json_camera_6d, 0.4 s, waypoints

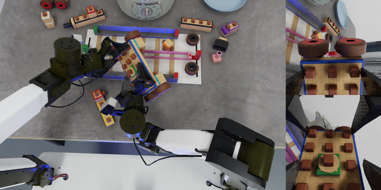R -29 -67 682, -6 -92 38, 47 -36 -80, 87. L -68 -126 691, 72 -37 59, 47 -36 -80, 77. Camera 795, -1 -35 -94
{"right": {"position": [-0.029, -0.067, 0.682], "rotation": [-0.881, -0.133, -0.455, 0.471, -0.362, -0.805], "gripper": 0.087}, "left": {"position": [-0.068, -0.126, 0.691], "rotation": [-0.513, -0.854, 0.085, 0.473, -0.364, -0.803], "gripper": 0.077}}

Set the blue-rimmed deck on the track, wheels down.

{"right": {"position": [-0.032, -0.069, 0.685], "rotation": [-0.880, -0.126, -0.458, 0.471, -0.366, -0.803], "gripper": 0.047}, "left": {"position": [-0.069, -0.126, 0.691], "rotation": [-0.507, -0.857, 0.091, 0.470, -0.363, -0.804], "gripper": 0.036}}
